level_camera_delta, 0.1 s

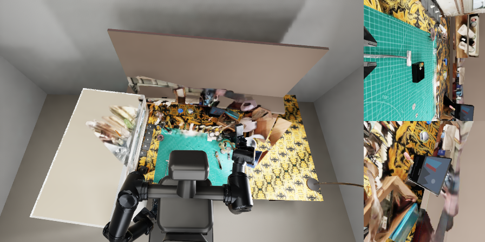R 357 1248 497, -22 58 78, 97 2 25, 107. L -115 1376 148, 17 31 94, 98 0 -18, 21. Camera 1405, 1 91 41, 100 -1 0

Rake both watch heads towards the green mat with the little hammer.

L501504502500500500499
